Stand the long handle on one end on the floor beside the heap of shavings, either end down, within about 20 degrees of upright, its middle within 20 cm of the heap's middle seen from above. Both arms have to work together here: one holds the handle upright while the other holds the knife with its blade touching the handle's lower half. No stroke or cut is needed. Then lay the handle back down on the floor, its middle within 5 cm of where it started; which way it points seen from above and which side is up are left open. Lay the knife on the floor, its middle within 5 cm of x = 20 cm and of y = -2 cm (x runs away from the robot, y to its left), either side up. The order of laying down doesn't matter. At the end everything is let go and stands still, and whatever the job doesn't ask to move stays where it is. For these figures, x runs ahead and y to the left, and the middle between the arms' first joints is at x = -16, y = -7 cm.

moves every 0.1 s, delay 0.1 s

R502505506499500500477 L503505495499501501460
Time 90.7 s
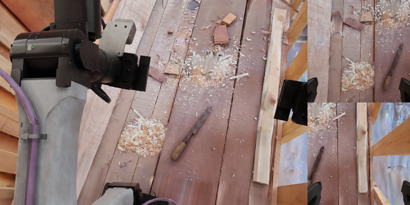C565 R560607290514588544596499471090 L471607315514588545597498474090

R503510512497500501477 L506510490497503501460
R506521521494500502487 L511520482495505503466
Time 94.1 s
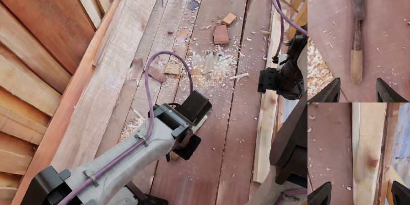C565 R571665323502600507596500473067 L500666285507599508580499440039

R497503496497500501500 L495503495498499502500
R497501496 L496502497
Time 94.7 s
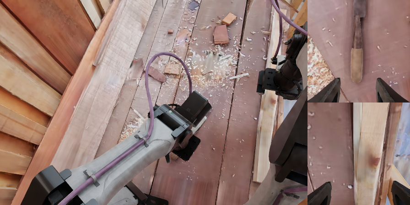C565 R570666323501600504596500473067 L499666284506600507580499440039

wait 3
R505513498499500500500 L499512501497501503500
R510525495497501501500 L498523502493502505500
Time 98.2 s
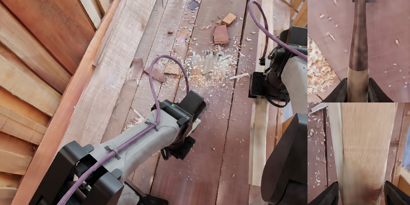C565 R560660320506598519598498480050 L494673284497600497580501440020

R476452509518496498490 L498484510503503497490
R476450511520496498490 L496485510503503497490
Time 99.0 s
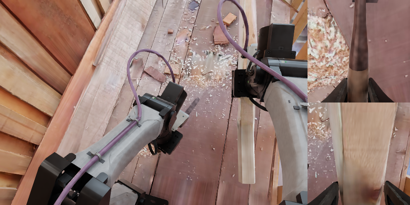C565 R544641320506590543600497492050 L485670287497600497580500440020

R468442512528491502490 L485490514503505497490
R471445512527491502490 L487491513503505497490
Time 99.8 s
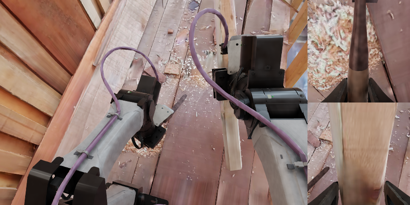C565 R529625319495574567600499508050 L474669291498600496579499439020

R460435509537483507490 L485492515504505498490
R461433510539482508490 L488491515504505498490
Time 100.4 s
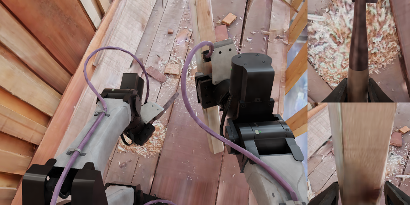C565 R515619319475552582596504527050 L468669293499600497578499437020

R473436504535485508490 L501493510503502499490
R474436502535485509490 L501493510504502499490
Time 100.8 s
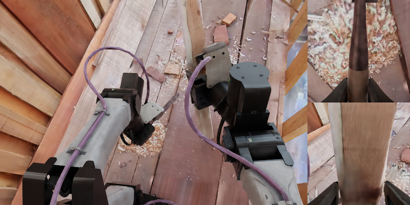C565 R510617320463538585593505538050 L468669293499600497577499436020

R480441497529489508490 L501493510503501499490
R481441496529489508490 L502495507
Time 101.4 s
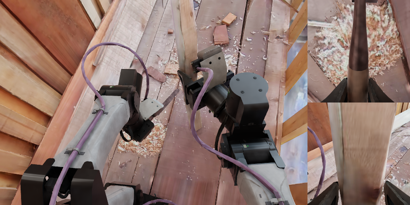C565 R505614320453523585588506547050 L467667296499600500576501435020

R487454495522492505490
R489454495520493504490
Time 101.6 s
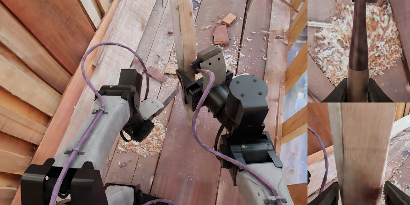C565 R504614320451519585587506549050 L468667296499600500576500435020

R491455494519494503490
R492457494518495503490
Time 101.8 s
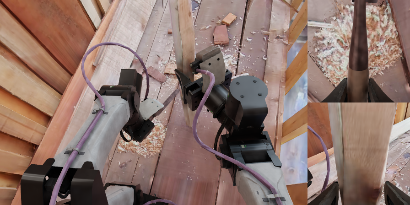C565 R503613320449517584586506550050 L468667296499600500576500435020

R493458494517495503490
R493459494517496503490
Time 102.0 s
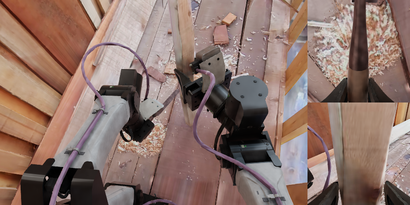C565 R503613320449516584586506551050 L468667296499600499576500435020

R494461495516496502490
R496465495514498502490
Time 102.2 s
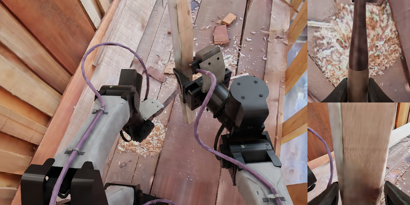C565 R502611320447514584585506552050 L468667296499600499576500435020

R498471497512499501490
R499480499508500501490
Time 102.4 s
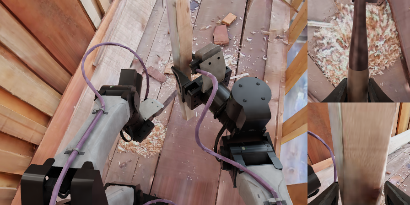C565 R501607319446508584584504554050 L468667295499600499576500435020

R500489501505500500490
R501496502
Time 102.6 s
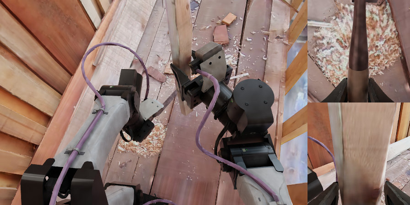C565 R501604319445504583584502555050 L468667295499600499576500435020

R501499502
R501500502
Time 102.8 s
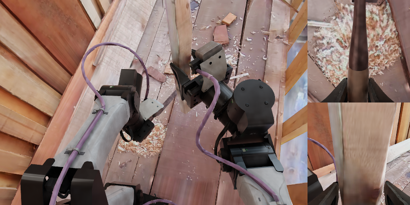C565 R501603318445503583583501555050 L468667295499600499576500435020

R501501502
R501501502
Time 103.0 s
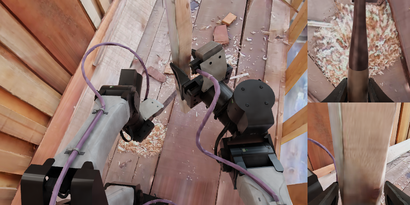C565 R501602319445503583583501555050 L468667295499600499576500435020

R501501502
R501501502
R501501502
R501501502
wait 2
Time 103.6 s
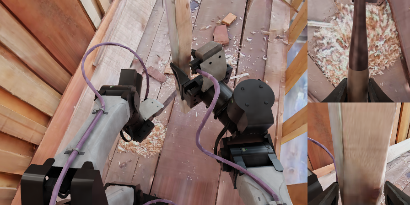C565 R501603319445503583583501555050 L468667295499600499576500435020

hold
hold
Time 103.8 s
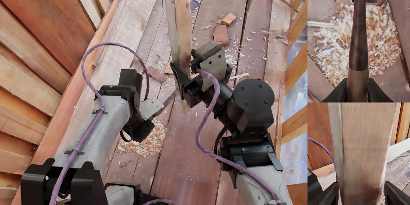C565 R501603319445503583583501555050 L468667295499600499576500435020

hold
hold
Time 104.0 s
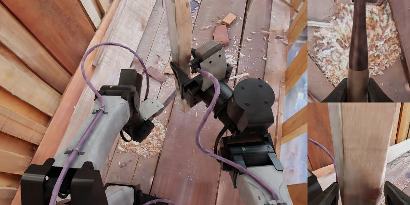C565 R501602319445503583583501555050 L468667295499600499576500435020

hold
R500510499 L500501499
R500519500 L501501498
R500529499 L503501497
R500537498 L504501496
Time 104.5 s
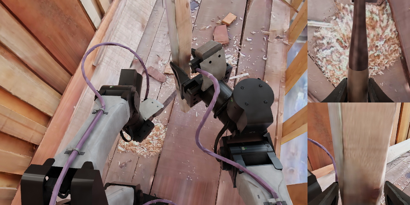C565 R501604319445503583583501555050 L468667296499600500576500435020

R500536497 L506501494
R500529497 L506502492
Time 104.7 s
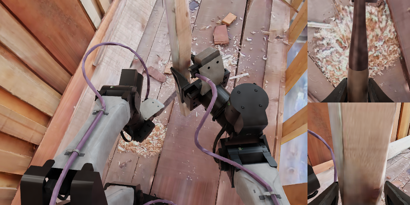C565 R501610319445505583583502555050 L468667295500600500576500435020

R500519497503500500490 L507502491
R500514497504500500490 L507502490
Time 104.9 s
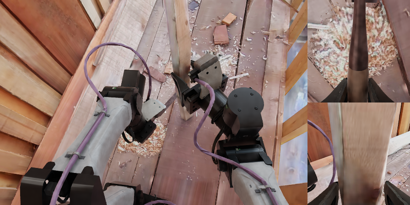C565 R501615320445506583583503555050 L469667295500600500575501434020

R501508496504500500490 L507502490
R501506496503500500490 L507502489
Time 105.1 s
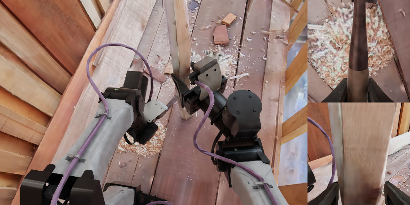C565 R501616320445505583583502555050 L470667294500600500575501434020

R501506495 L507502489
R500507496 L508502489
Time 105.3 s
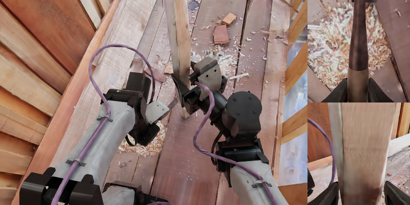C565 R501616320445503583583501555050 L472667293500600501575501434020

R500509496 L505502491
R500509496 L505502492
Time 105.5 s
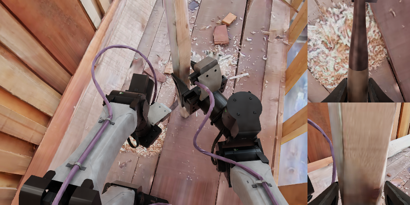C565 R501616320445503583583501555050 L473667292500600501575501434020

R500508496 L505503491
R500507498 L504503492
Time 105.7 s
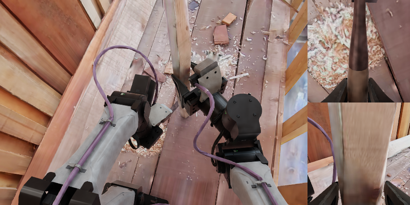C565 R501616319445502583583500555050 L474667291500600501575501434020

R500507498 L504503492
R500507499 L504502492
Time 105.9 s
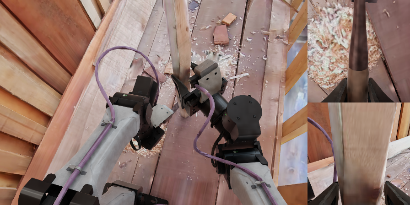C565 R501616319445501583583500555050 L475667290500600501576501435020

R500507499 L503502493
R500507499 L502502494
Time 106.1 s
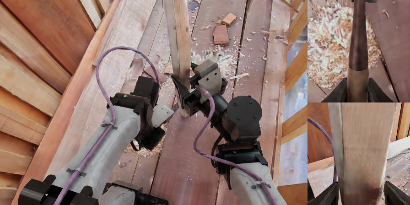C565 R501616319445501583583500555050 L475667290499600501577501436020

R500507500 L502503494
R500506500 L502502494
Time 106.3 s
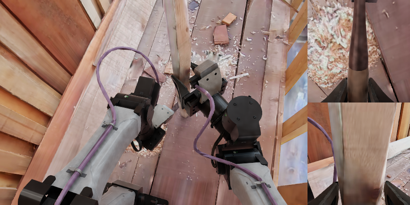C565 R501616319445501583583500555050 L475667290499600501577501437020

R500507500 L502503494
R500507500 L501502495
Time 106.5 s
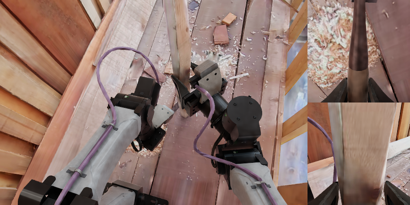C565 R501616319445501583583500555050 L475667290499600501578501437020

R500506500 L501502495
R500506500 L501502495498502499490
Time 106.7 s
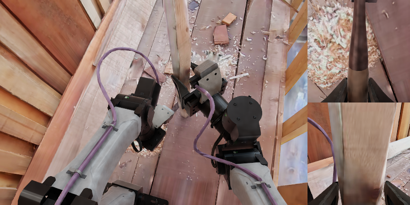C565 R501616319445501583583500555050 L475667290499600501578502437020

R500506500 L501502496498502499490
R500506500 L501501496498502499490
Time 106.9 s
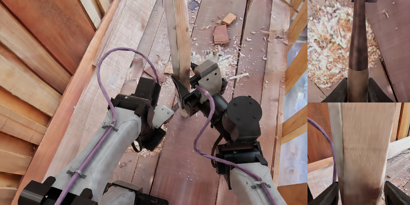C565 R501616319445501583583500555050 L475667290499600502578502437020

R500506500 L501501496498502499490
R500506500 L501501496498502499490
R500506500 L501501496
R500506500 L501501496
R500506499 L501501496
R500506500 L501501496
R500506500 L501501496
R500505500 L501500497
R500505500 L501500497
R500505500 L501500497
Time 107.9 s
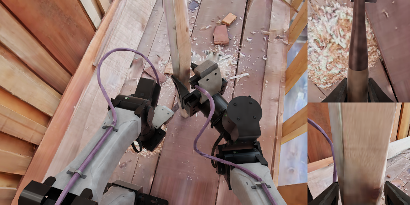C565 R501616319445501583583500555050 L475667290499600502577502437020

R500505500 L501500497
R500504500 L501500497
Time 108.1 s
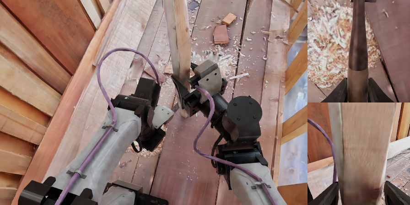C565 R501616319445501583583500555050 L475667290499600502577502436020

R500504500 L501500497
R500504500 L501500497
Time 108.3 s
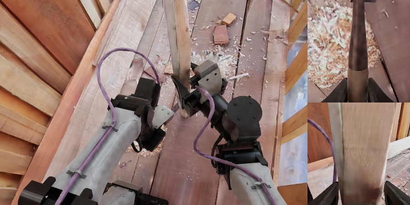C565 R501616319445501583583500555050 L475667290499600501577502436020

R500504500 L501500497
R500504500 L501500497
R500504500 L501500497
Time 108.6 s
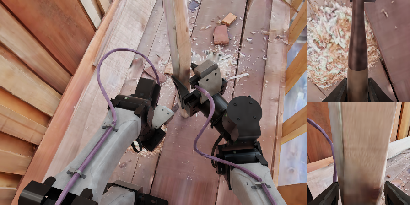C565 R501616319445501583583500555050 L475667290499600501577501436020

R500504500 L500500497
R500504500 L500500498
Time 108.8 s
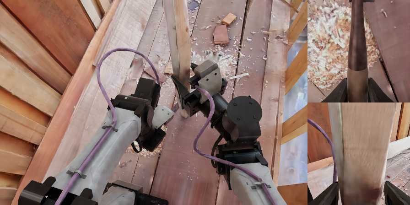C565 R501616319445501583583500555050 L476667289500600501577501436020

R500504500
R500504500
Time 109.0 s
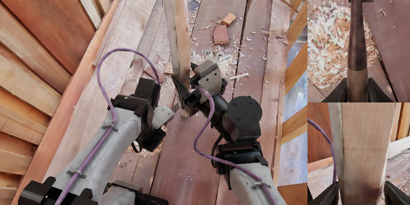C565 R501616319445501583583500555050 L476667289500600501577500436020

R500504500
R500504500
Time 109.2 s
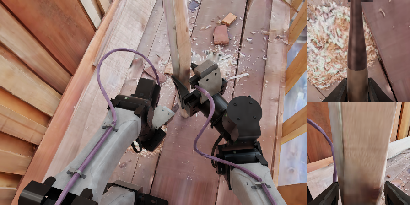C565 R501616319445501583583500555050 L476667289500600500577500436020

R501504500
R500504500
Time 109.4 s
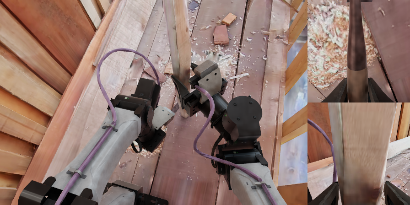C565 R501616319445501583583500555050 L476667289500600500577500436020

R500504500
R500504500
R501496500503500500490 L491500508
R500488500507500500490 L483500515
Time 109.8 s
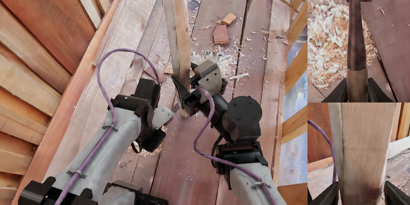C565 R501616319445501583583500555050 L476667288500600499576499436020

R500473500508501499490 L480500521
R501459500509502499490 L481498529504499502490
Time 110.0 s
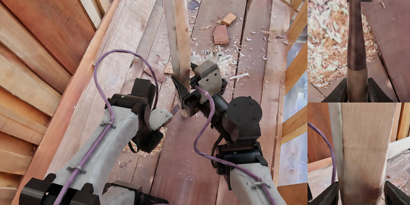C565 R501616319445501583583499555050 L474668287502600494575495434020

R503445501511503498490 L482495538509498503490
R511437504506507496490 L486493544512496504490
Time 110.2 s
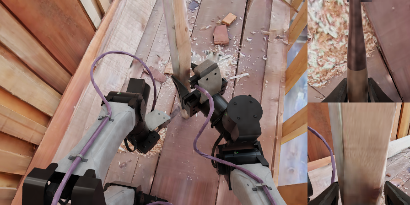C565 R501616319445504583584500555050 L472669286504599488573489432020

R517427507503512495490 L489493546514494506490
R515426506507510496490 L490494543515492506490
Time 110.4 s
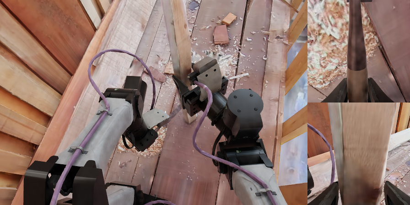C565 R502617319447513584585502553050 L472669287505599487571487430020

R510425503515507498490 L489495539515491507490
R514429504515509497490 L491495539515490507490
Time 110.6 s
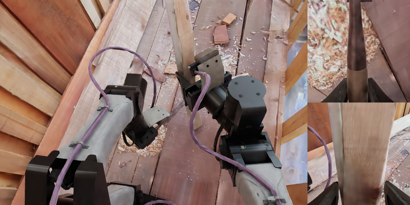C565 R504615320452522585587503549050 L472669288505599487570487430020

R518428507511512496490 L493495542515490507490
R516419509516510497490 L493495542515490507490
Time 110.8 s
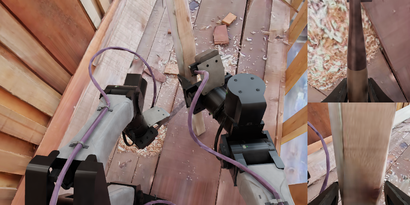C565 R505618319454528584588504547050 L472669288505599487570487430020

R510413510523507499490 L492494541515490507490
R505420508527503500490 L491494539516489507490
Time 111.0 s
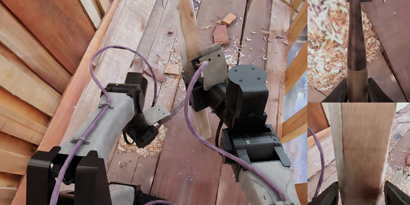C565 R508617320461538584591504541050 L472669289505599486569486429020

R503422507527502501490 L491495538516489507490
R501418508529501502490 L490495537515489507490
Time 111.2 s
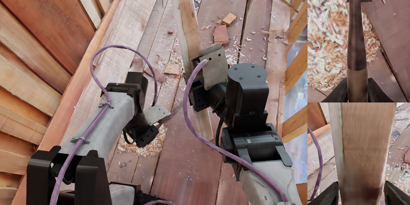C565 R509618319462540584592504540050 L472669289505599486569486429020

R501415509531501502490 L490495538515489507490
R500417510530501502490 L490496535515490507490
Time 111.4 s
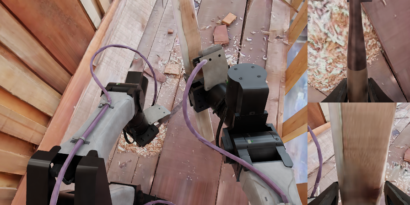C565 R509617319463540584592503539050 L472668291505599488570488430020

R500427510528500502490 L491498529512491506490
R508448512516505500490 L497500522509493505490
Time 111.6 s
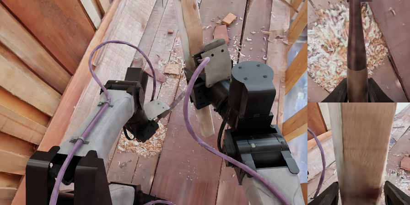C565 R509609319463533587592500539050 L472667294503600493572493431020

R516471513504509498490 L503499519506495503490
R524493513494513496490 L509499517504497501490
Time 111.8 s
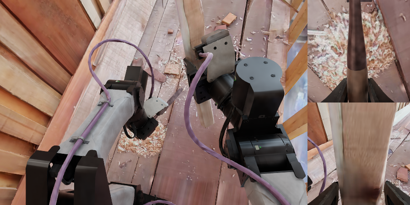C565 R510602320464527589592498538050 L471667297500600497575497434020

R530511513487516495490 L514500514503498500490
R533530512481517495490 L517500512
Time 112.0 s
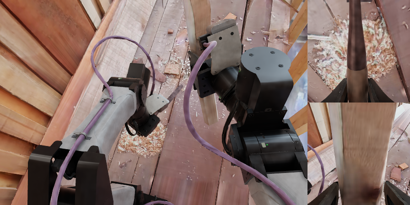C565 R513598321469530590594497533050 L472667299500600498575499434020

R534538510478517495490 L518501511
R535539509478516496490 L519500512
